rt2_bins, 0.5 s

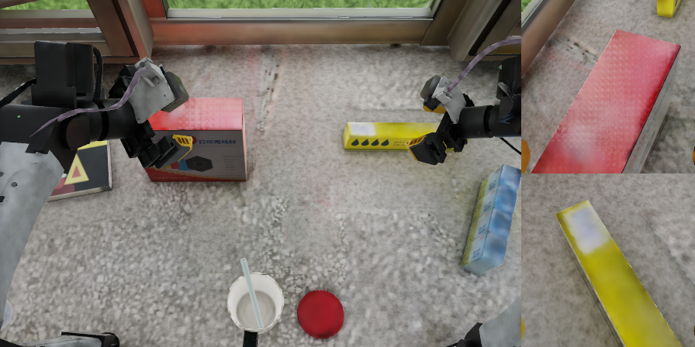R 436 -272 117, 38 61 -69, 86 -50 3, 94. L 368 187 253, 51 -59 -62, -85 -47 -24, 93. Camera -9 42 800, 44 0 -90, 0 -100 0

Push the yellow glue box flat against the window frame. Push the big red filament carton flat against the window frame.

0 114 124 126 126 129 62 0 90 129 118 109 123 196 1
